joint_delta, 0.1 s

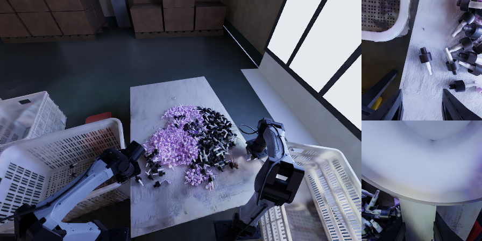R joints -25 104 90 -78 0 49, 300 -449 136, -1 1 -100, -96 -28 1, 24. L joints -36 83 73 -74 -13 -61, 237 183 162, 23 12 -97, 43 -90 -1, 44. Camera -53 -54 856, 67 -3 -75, -6 -100 -2

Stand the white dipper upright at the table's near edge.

R566448447502499519476 L528532473536537480499
